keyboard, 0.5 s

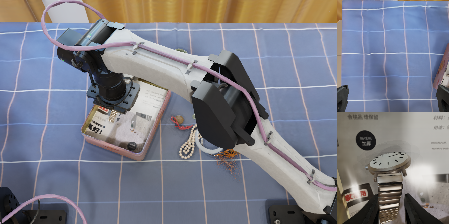R -119 686 355, 1 100 0, 93 0 -36, 25. L -363 414 358, -1 88 48, 100 0 1, 90. Camera 718, 0 89 45, 100 0 0

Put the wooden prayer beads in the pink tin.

R> r3
